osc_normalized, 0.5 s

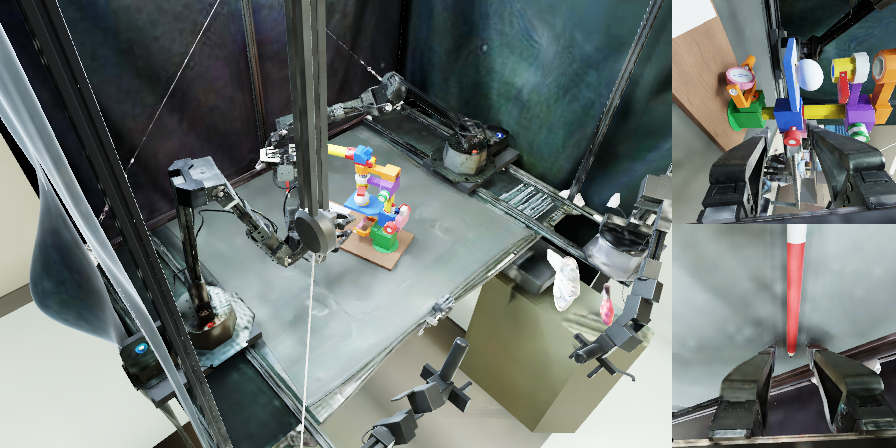R 365 -32 15, 21 -14 -97, 57 82 0, 30. L -39 59 132, 6 -98 -21, -5 -21 98, 38. Camera -682 661 1017, 54 -46 -71, -66 -75 0

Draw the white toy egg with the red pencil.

[0.000, 0.000, 0.000, 0.000, 0.000, 0.000, 0.06, 0.159, 0.054, -0.054, 0.144, -0.495, -0.198, -0.26]
